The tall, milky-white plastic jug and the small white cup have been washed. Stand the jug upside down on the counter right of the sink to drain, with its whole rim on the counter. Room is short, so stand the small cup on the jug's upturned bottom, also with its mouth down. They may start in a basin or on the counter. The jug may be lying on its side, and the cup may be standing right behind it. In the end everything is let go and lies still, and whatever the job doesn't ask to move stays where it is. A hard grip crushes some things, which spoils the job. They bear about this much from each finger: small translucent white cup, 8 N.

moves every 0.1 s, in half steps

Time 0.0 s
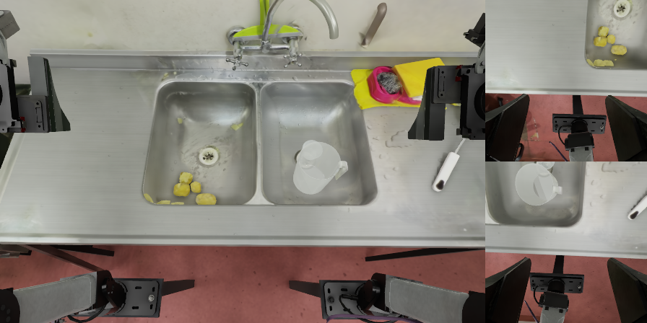C568 R581602302498588547600502500087 L417598305499586551600501500087

L525514509493504494460
L550528516488510487460
L573540523483512482467
L583548521480512479490
L588548518478512477494
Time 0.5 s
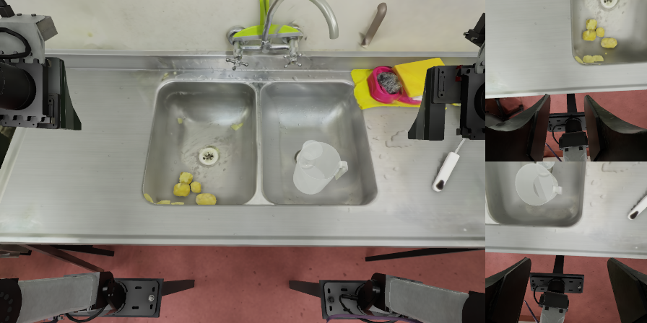C568 R581602302498588547600502500087 L426603308507590543600496492038

L563534513483506482500
L565532511483504482500
L572534509483506484500
L588540510479510481500
L568534506483506484500
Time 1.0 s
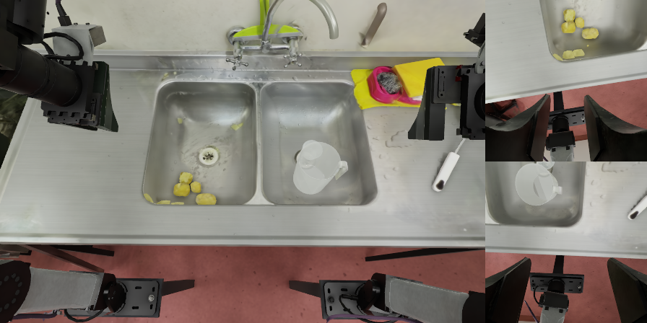C568 R581602302498588547600502500087 L439610311516593533598488485038

L566536506484504487500
L573536505484504487500
L589542506482508488500
L570536506484506489500
L566538508486504491500
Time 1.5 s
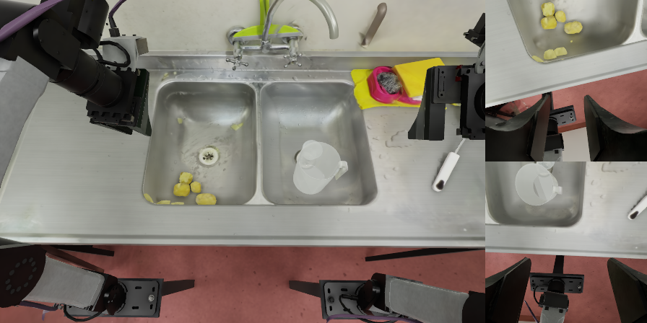C568 R581602302498588547600502500087 L451616313522595524597483481038

L570538506488506491500
L582546507485508493500
L569540504487506493500
L564542507489504496500
L566540508493504496500
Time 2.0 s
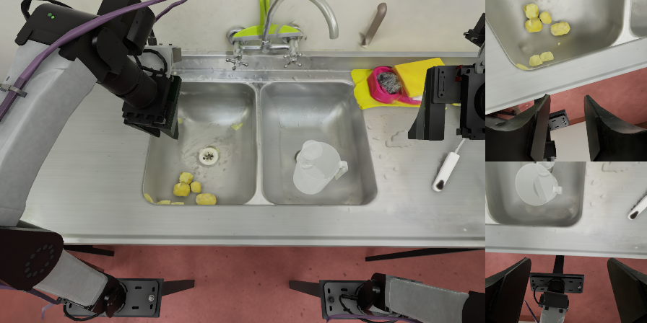C568 R581602302498588547600502500087 L463623314524595518595481476038

L580548510492508498500
L564540507494506499500
L559542512496504501500
L560540516500504502500
L569550520501506504500
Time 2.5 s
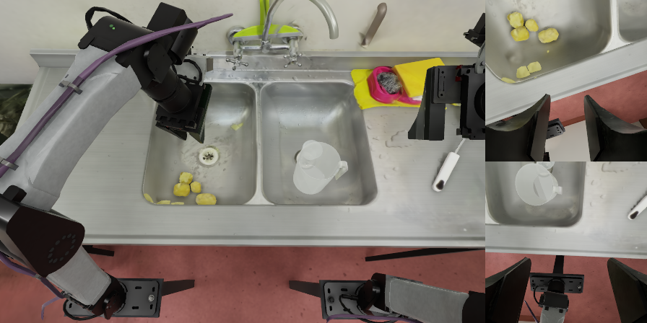C568 R581602302498588547600502500087 L476631316524596514593481470038

L558540516501504504500
L557534520505504503500
L560532525510504502500
L572538527509506504500
L559532522507504504500
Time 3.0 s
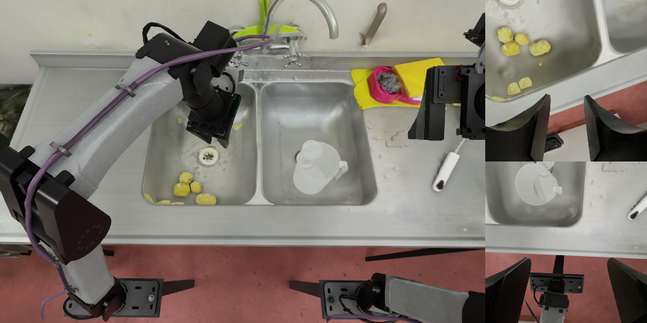C568 R581602302498588547600502500087 L488640318523596513591483462038

L559534522509502504500
L558534524512502502500
L572540529514504503500
L561532523510502502500
L563534523512502502500
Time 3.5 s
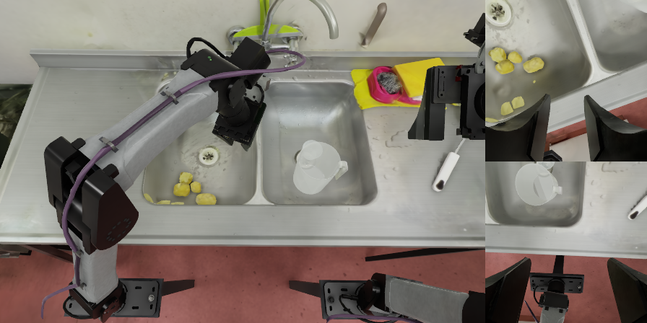C568 R581602302498588547600502500087 L500648320522596517589487457038

L564532526514500501500
L575536530518502502500
L561530523514500501500
L563532523514500501500
L566532526516498499500
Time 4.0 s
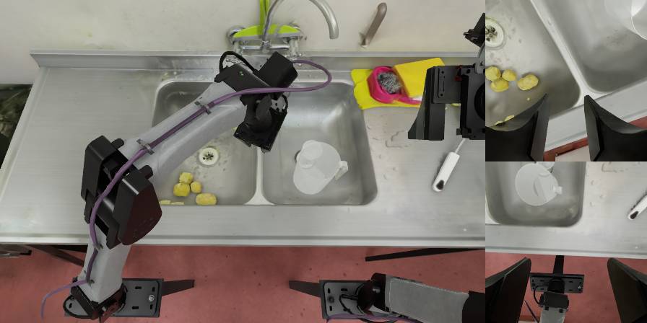C568 R581602302498588547600502500087 L511654323522595523588491453038

L579536531521500498500
L563530521516500499500
L565530520517500497500
L570528525519498496500
L580530529522496494500
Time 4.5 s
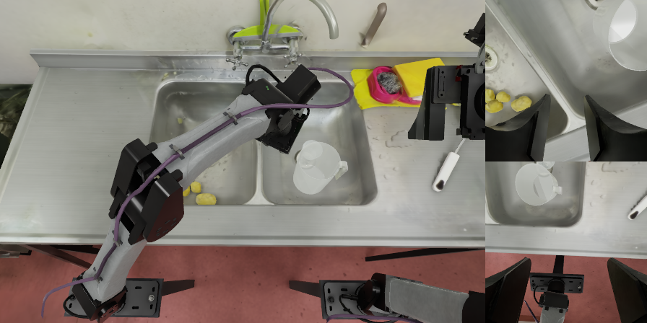C568 R581602302498588547600502500087 L524660326524592532586495450038

L567528522517496495500
L558526516515496497500
L547518518515496497500
L547514520515496495500
L542516515513496495500
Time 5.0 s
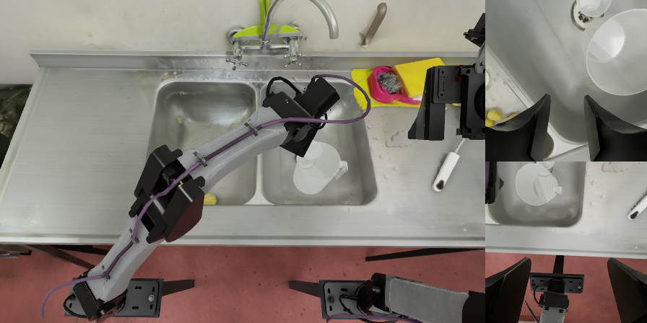C568 R581602302498588547600502500087 L534664327526589538586498448038

L538516512511496496500
L534514513511496496500
L530512512511496496500
L528512512509496498500
L528512512509496498500
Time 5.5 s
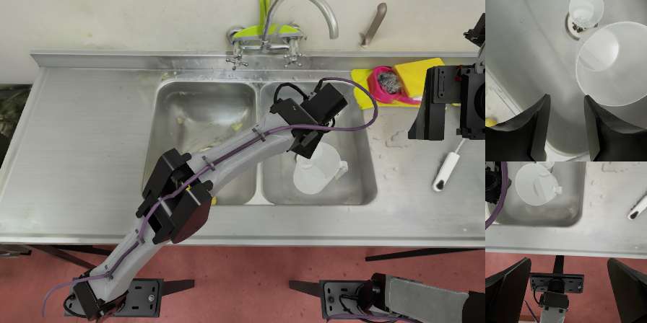C568 R581602302498588547600502500087 L538666328527586542585498448038

L529516510507496497500
L519514506506496499500
L515510505504496499500
L513504507505496497500
L512504509505496497500
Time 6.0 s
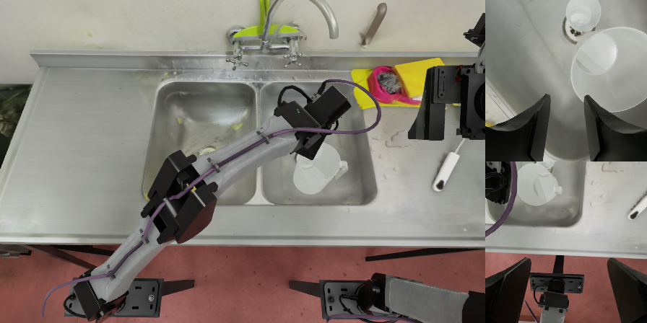C568 R581602302498588547600502500087 L540667328527586543585499448038

L511506508504496499500
L509506506
L507506504
L506504501
hold
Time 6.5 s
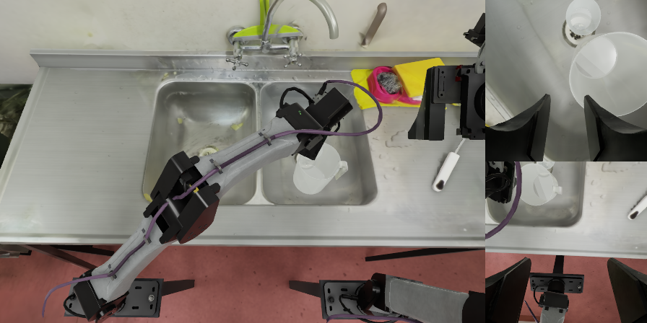C568 R581602302498588547600502500087 L541668328527585545586500449038

hold
hold
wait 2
L505526505
L512546509
L514558511498502502500
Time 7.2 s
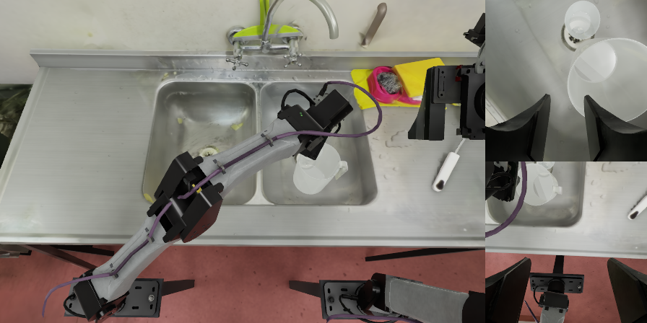C568 R581602302498588547600502500087 L542672329527585545586500450038

L514554511
L511536508
L509520508
L507514507
L506514509
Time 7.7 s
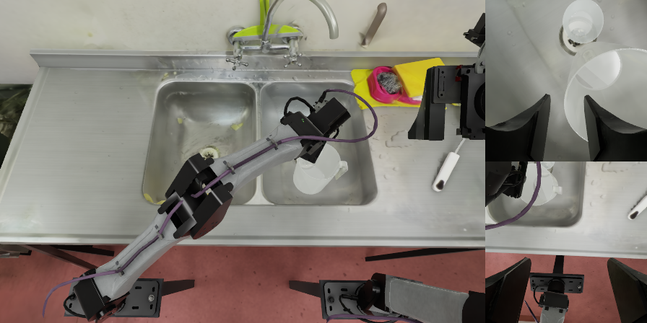C568 R581602302498588547600502500087 L544679331526586545586500450038

L505518507
L503520507
L503518507
L503516507
L503510507
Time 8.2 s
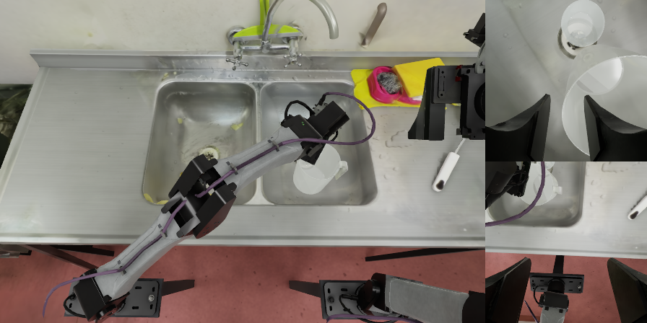C568 R581602302498588547600502500087 L545683331526586545586500450038

L501504504
L499500504
hold
hold
hold
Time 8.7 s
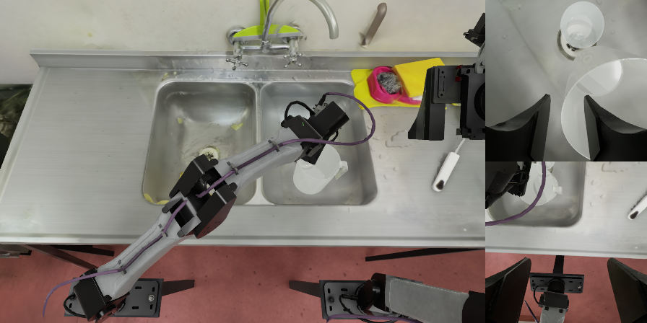C568 R581602302498588547600502500087 L545683332526585545586500450038

hold
hold
L500500498498504500461
L501500496498504500461
L498500498500504500481
L496502499
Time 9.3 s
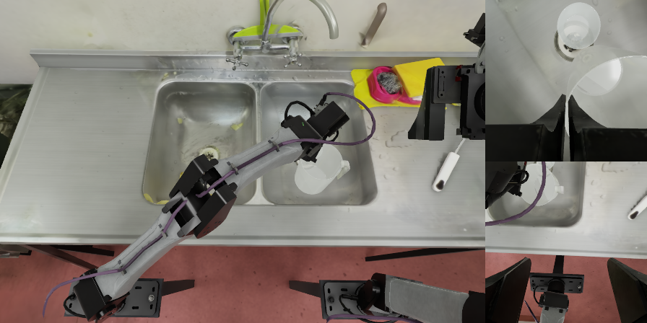C568 R581602302498588547600502500087 L546683331528585545586499448003

L494502499
L492500498
L492500498
L492500498
L493500496
L492500498
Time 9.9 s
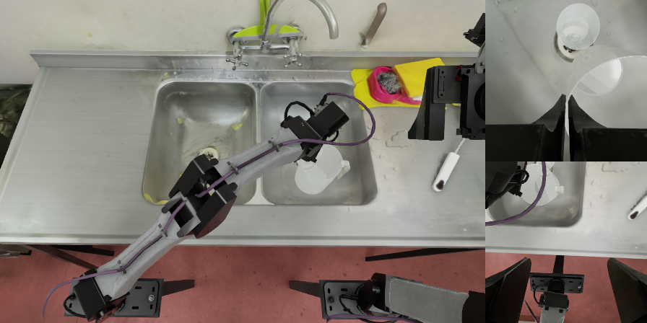C568 R581602302498588547600502500087 L546683331529585545585499448003

L492500498
L492500498
L494500499
L494500499
L494500499
L494500499
L494500499
L494500499
L494500499
L494500499
L494500499
L496500499
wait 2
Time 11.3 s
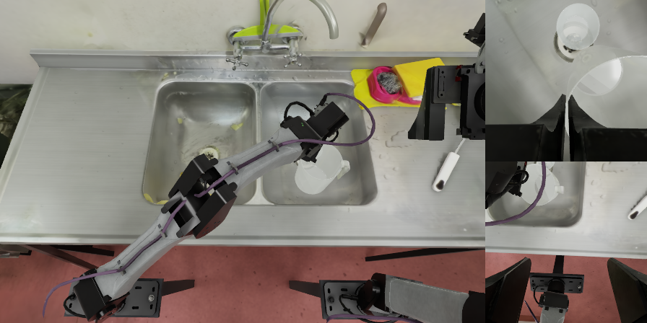C568 R581602302498588547600502500087 L546683331529585545585499448003

R505500503500508508471 L496484499
R513498507501514515471 L496470497
R516498511501520523483 L495440493
R513496515504522529500 L496410491
R507492516506520530500 L502392492
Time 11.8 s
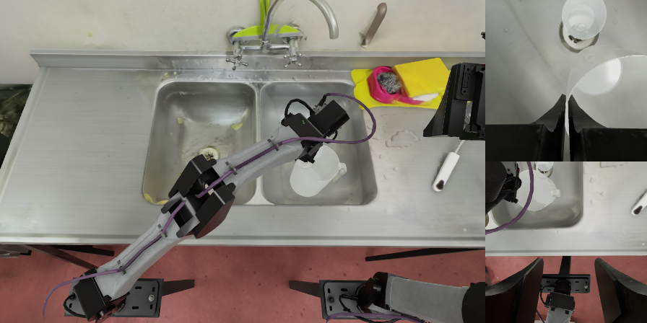C568 R586603303496589546599509490059 L543680330524588542585502447003

R503490517508520530500 L524374493508504489498
R502488519508520532500 L541368490512508482498
R506488522507520534500 L544372485512512480498
R507488524507520534500 L556372477515518479498
R506490522507520534500 L569366471520524473498
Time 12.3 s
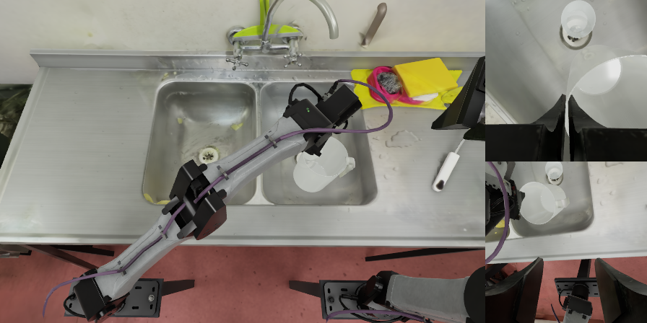C568 R589604305489587548594525477059 L545665328528585544582503443003

R502490519507520536500 L578362469523526470498
R504490521509520537500 L579368465523528468498
R506492522508520538500 L584364468524530464498
R505492524509518537500 L587364473525530460498
R506496522506518538500 L593358476527530457498
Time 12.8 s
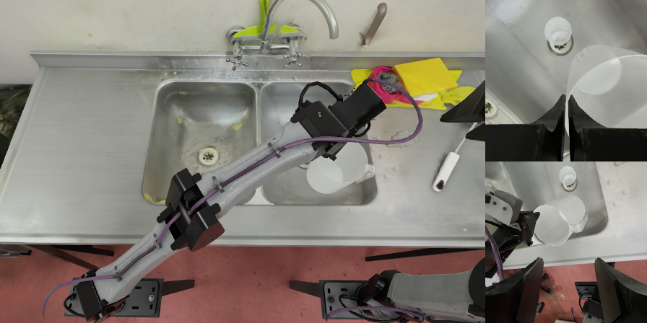C568 R593604308481583552584541465059 L552652322538580546572506431003

R505498524506518540500 L594356472528530455498
R500498518506512532500 L582378478523524458498
R499500516504510531500 L578380479521522457498
R501504516503512535500 L583374476523524456498
R507512516501516543500 L592362470529528451498
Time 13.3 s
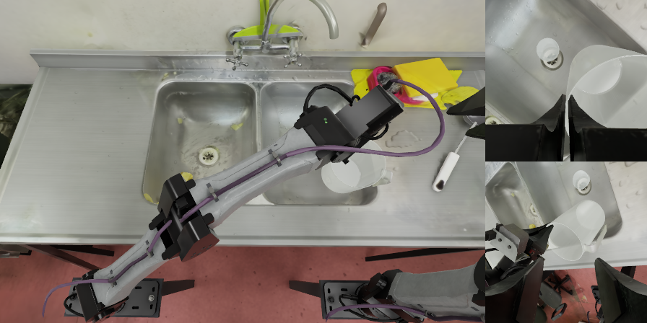C568 R596605310474579556573554459059 L559643318550572548563508422003

R503510513501512535500 L583370472524524454498
R497508514502510531500 L579372473522522453498
R501508516502510537500 L588372477527524448498
R511516517502516547500 L599376474532526443498
R509516514500514541500 L591382476527522446498
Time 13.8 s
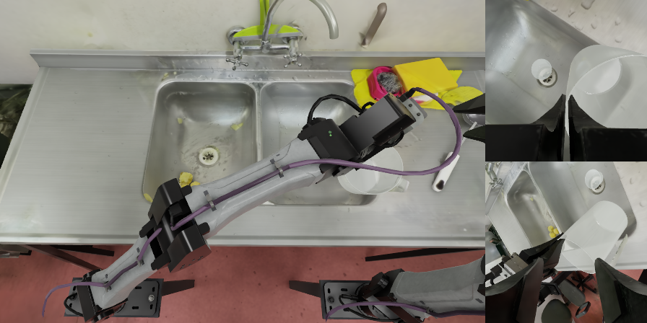C568 R600608312466574558559565452059 L566638314561563548554511416003

R516516513502516541500 L596404489527520438498
R520510514504516542500 L596428508529516430498
R520508510504516540500 L585434515526512434498
R541508509506520540500 L566424536526510426498
R552502507508524540500 L544436556524510423497
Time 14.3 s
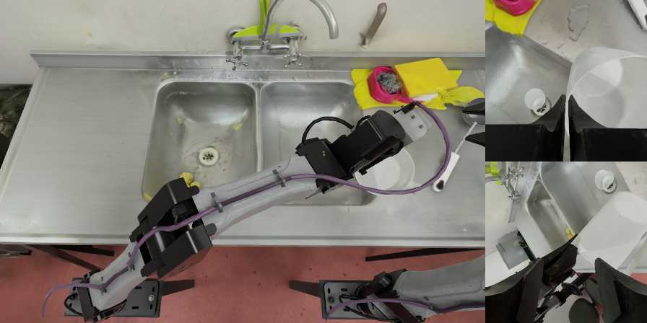C568 R608612314461567563541574447059 L574640315575544550551510415003

R546494505509522535500 L527448546520510435497
R507498516504512538500 L510448559515506436497
R466500528502500541500 L495446562513504437497
R446502532499494543500 L486446556511504439497
R428512532495490546500 L472444557508502440497
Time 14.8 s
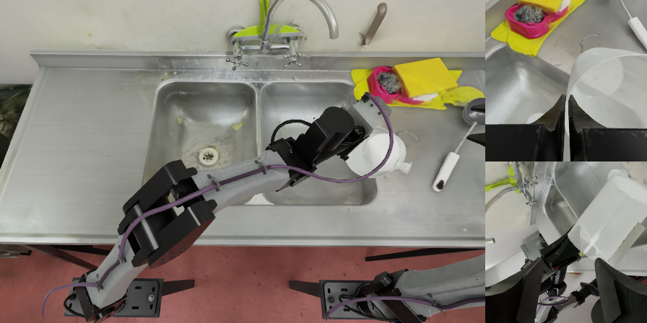C568 R610615316455561565527579445059 L569643327583522552553501415003

R419516528490488547500 L464440556507502438497
R417514524489488545500 L463434550506502440497
R416514521487488544500 L458424546509504437498
R415512517485488544500 L457412540510506431498
R417512516485488542500 L459408532512508431498
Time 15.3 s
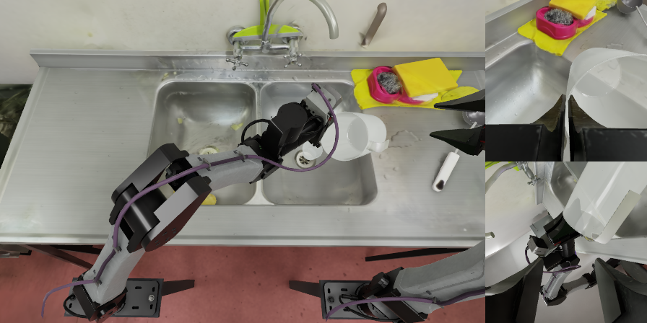C568 R595620320439556556519579441059 L556647339581508557558489419003

R439504510488492536500 L478408520513510439498
R448502506489494532500 L482412509513510446498
R453498502488496530500 L486422499514512450498
R451500502488496530500 L480440496511512455498
R453498502488496528500 L479442502511512457498
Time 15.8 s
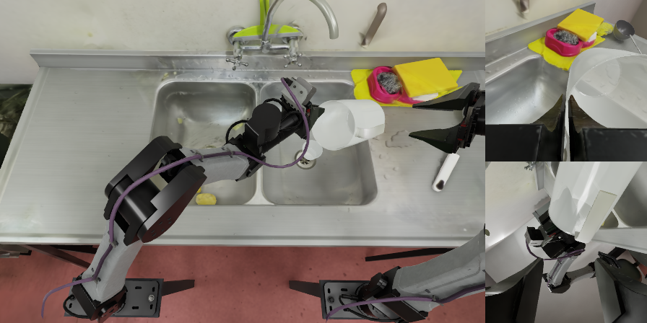C568 R587622321431553549516577438059 L549643343581494559557480420003

R459498502488498526500 L481444502512510462498
R467496501489498524500 L486448499512510464498
R469496502489498524500 L489452494511512468498
R469496502489498524500 L491454492511512468498
R467494499489498524500 L489456494510512469498
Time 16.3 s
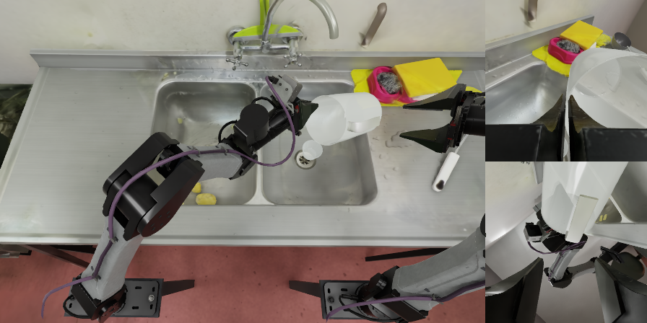C568 R584623322428552546515576437059 L545641345580487559555476420003

R468494497489500524500 L489458494510510469498
R472492498489500524500 L493458493510510473498
R478492497491502523500 L498458489509510475498
R482488498494502519500 L502458488509510475498
R484488499492502519500 L503458486511510478498
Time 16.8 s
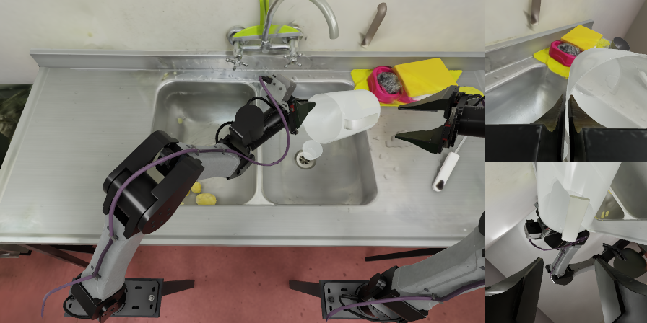C568 R582624322426551544513575435059 L544641346579484559554474420003

R484488499492502519500 L502460488511510478498
R484488499494502519500 L502462488510510480498
R486490499492502517500 L502464490510508482498
R488494498493500513500 L500462492510506484498
R493496496494500509500 L499462494511504486498
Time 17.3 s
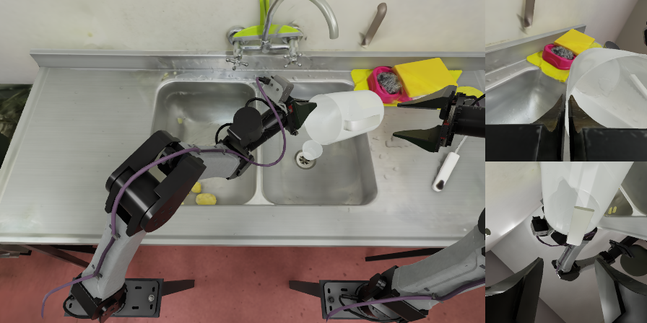C568 R580623322423547544508575435059 L544639345581480556550472418003

R495496495495500505500 L499468496510502490498
R497496495 L498478500507500493498
L500488502
L500496502
hold
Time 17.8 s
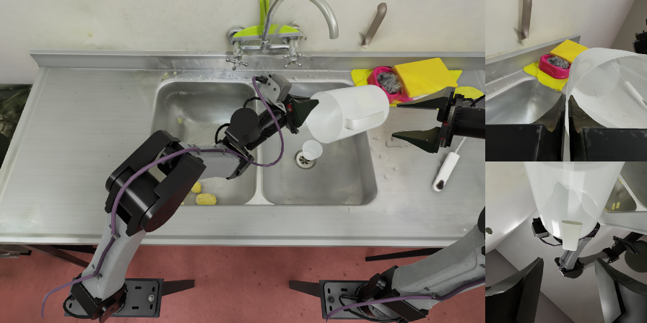C568 R580622322422546543506574433059 L544636344580474554548473416003

hold
hold
R479506504
R460512506499502496500
R449512508501502494500
R458498514509504488500
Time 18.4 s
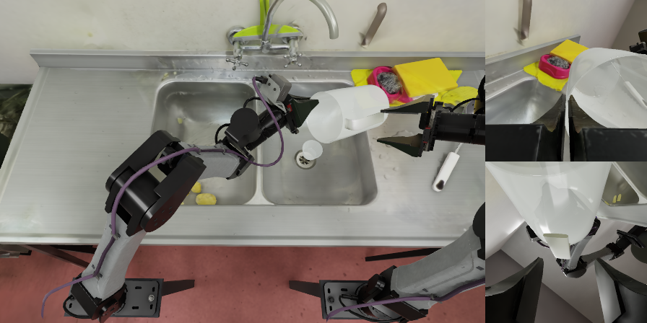C568 R572626321420546539504568427059 L544636344580474554548473416003

R478488518515506485500
R486490520515506487500
R490496518513506486500
R490498516513504488500
R491496514515504487500
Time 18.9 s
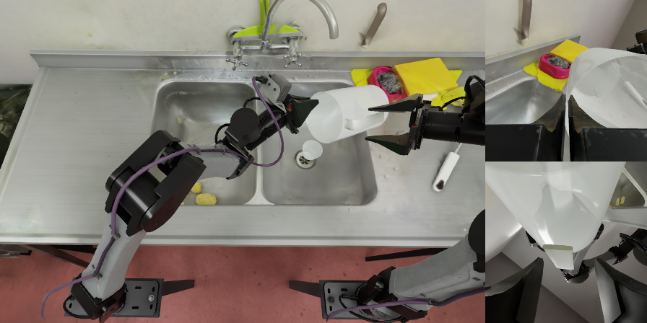C568 R567627323421546540503568427059 L544636344580474554548473416003

R493494515515502487500
R493492515515502487500
R495492515515502487500
R498492512515502487500
R504488509517502487500
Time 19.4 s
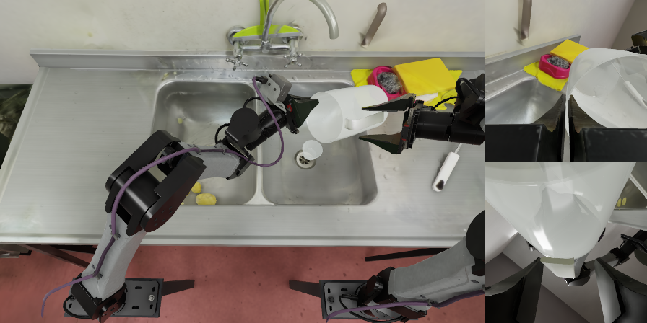C568 R564628324421546540503568427059 L544636344580474554548473416003

R506486509517502485500
R507488507515502485500
R507488506515502487500
R507488506515502487500
R505490505513502488500
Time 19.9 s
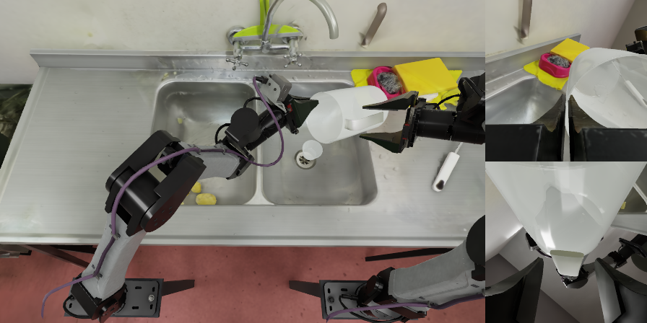C568 R565627324423547543504571430059 L544636344580475554548473416003

R505496505508500491500
R503502505
R502504502
hold
R502502502500500500460
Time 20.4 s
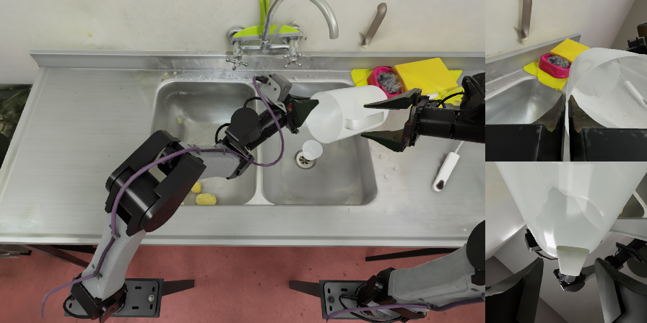C568 R565626324424548544506572431051 L544636344580475554548473416003

R502502502500500500460
R502500502502500500460
R500500502502500502478
R500500500500500502479
R500500500500500502479
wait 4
L500500500500500500536
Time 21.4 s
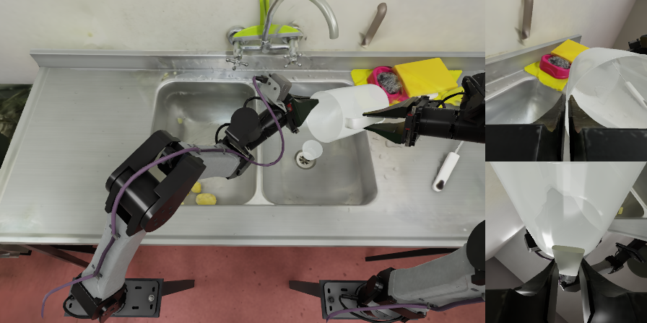C568 R565627324425549544506572431023 L544636344580475555548473417007

L500500500500500500536
L500500500500500500526
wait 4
R512500509 L495500497
R525500515 L487500493
R548506524508500491490 L482500490
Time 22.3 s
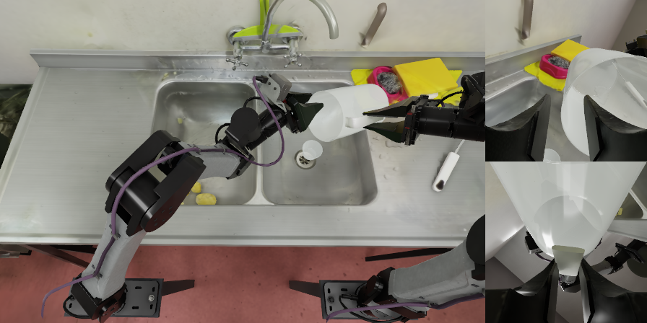C568 R567628326425549544507572431023 L544636344580475555548473417038

R567508524514500482490 L474500486
R569514512518500471490 L463500480
R563524503521500459490 L455490479502498500500
R554534495520500453490 L470496488499496504500
R556536497524500446490 L490492500500494508500
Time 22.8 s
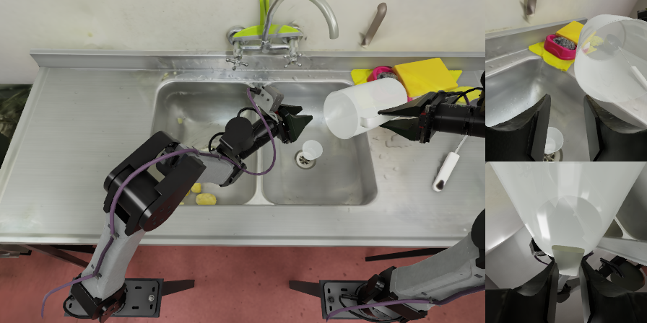C568 R577632328432555549517577438023 L540645342581482556551471419038

R558532498528500443490 L508496510500492510540
R562522498531502439490 L516516513495492515540
R565514503536502436490 L523530517492490519533
R566512508536502436490 L527550516489490524510
R567512512534500436490 L531574508484490527506
